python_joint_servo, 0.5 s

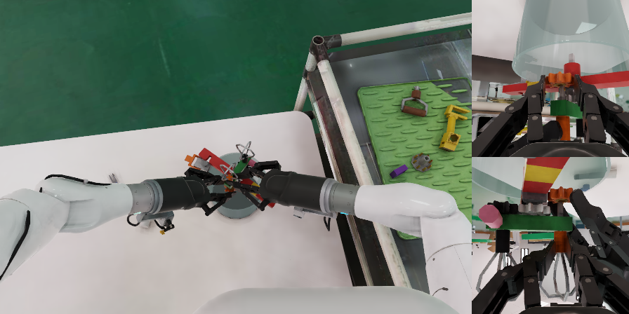R joints 79 -68 -63 19 136 63 -18, 539 4 201, 32 80 -50, -93 37 1, 14. L joints -104 71 155 -49 -45 35 -147, 537 20 147, 33 -63 -71, 87 49 -3, 33. Camera 235 -3 1037, 40 1 -92, 2 -100 0
right.servo_j([1.374, -1.191, -1.102, 0.333, 2.374, 1.104, -0.310])
right.gripper.move(0.014)
left.servo_j([-1.810, 1.243, 2.704, -0.864, -0.786, 0.607, -2.570])
left.gripper.move(0.033)

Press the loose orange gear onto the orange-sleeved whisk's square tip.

right.servo_j([1.374, -1.191, -1.101, 0.333, 2.376, 1.103, -0.310])
right.gripper.move(0.000)
left.servo_j([-1.809, 1.231, 2.674, -0.866, -0.747, 0.596, -2.586])
left.gripper.move(0.000)
